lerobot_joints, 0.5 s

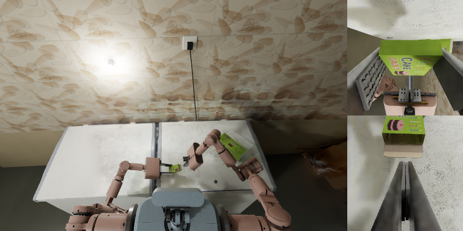R joints -37 85 52 -83 57 105 -44, 421 -62 107, -3 39 -92, 100 9 0, 0. L joints -98 -92 108 -98 -66 74 -113, 411 44 59, 7 -95 -30, 100 7 1, 51. Camera -118 5 1244, 66 1 -75, 1 -100 -1
{"right_j1.pos": -37.4, "right_j2.pos": 84.8, "right_j3.pos": 52.3, "right_j4.pos": -83.2, "right_j5.pos": 56.6, "right_j6.pos": 105.4, "right_j7.pos": -43.8, "right_grip.pos": 0, "left_j1.pos": -98.3, "left_j2.pos": -92.3, "left_j3.pos": 108.4, "left_j4.pos": -97.5, "left_j5.pos": -66.4, "left_j6.pos": 74.3, "left_j7.pos": -112.7, "left_grip.pos": 62}

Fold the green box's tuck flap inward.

{"right_j1.pos": -38.5, "right_j2.pos": 84.5, "right_j3.pos": 52.9, "right_j4.pos": -83.5, "right_j5.pos": 57.0, "right_j6.pos": 104.0, "right_j7.pos": -44.1, "right_grip.pos": 0, "left_j1.pos": -97.8, "left_j2.pos": -92.3, "left_j3.pos": 107.5, "left_j4.pos": -96.6, "left_j5.pos": -68.0, "left_j6.pos": 73.8, "left_j7.pos": -111.3, "left_grip.pos": 58}
